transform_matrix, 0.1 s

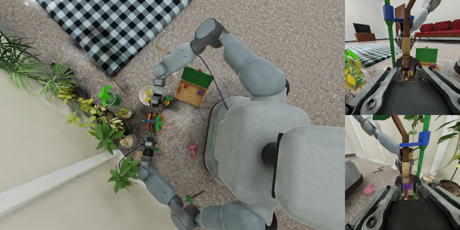R 413 -54 270, 2 98 -18, 100 -2 3, 19. L 415 -23 255, -1 -100 0, -100 1 -1, 19. Camera 286 -44 1251, 2 -6 -100, -99 -15 -1
right matrix: -0.023 1.000 0.022 0.413 0.185 -0.017 0.983 -0.054 0.983 0.026 -0.184 0.270; gripper: 0.019
left matrix: -0.008 -1.000 -0.014 0.415 0.002 0.014 -1.000 -0.023 1.000 -0.008 0.002 0.255; gripper: 0.019

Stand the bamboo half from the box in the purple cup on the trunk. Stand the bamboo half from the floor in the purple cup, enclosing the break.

right matrix: -0.024 0.999 0.021 0.413 0.183 -0.016 0.983 -0.054 0.983 0.027 -0.183 0.270; gripper: 0.015
left matrix: -0.006 -1.000 -0.015 0.415 0.003 0.015 -1.000 -0.023 1.000 -0.006 0.002 0.255; gripper: 0.012
